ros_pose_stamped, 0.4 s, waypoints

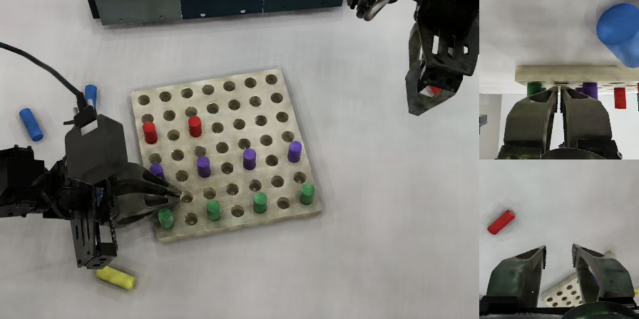R 369 -186 70, -24 14 -96, -92 27 27, 31. L 264 83 28, 16 -81 -56, 98 19 0, 2. Camera -1 5 702, 42 0 -91, 0 -100 0
right_pose: {position: {x: 0.3689, y: -0.1862, z: 0.0696}, orientation: {x: 0.590, y: -0.795, z: -0.127, w: 0.055}}
right_gripper: {position: 0.0308}
left_pose: {position: {x: 0.2643, y: 0.0828, z: 0.0277}, orientation: {x: 0.560, y: 0.682, z: -0.300, w: 0.362}}
left_gripper: {position: 0.0017}

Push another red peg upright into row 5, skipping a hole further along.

right_pose: {position: {x: 0.3729, y: -0.2417, z: 0.0653}, orientation: {x: 0.546, y: -0.829, z: -0.033, w: 0.118}}
right_gripper: {position: 0.0314}
left_pose: {position: {x: 0.2623, y: 0.0862, z: 0.0199}, orientation: {x: 0.559, y: 0.691, z: -0.297, w: 0.350}}
left_gripper: {position: 0.0020}
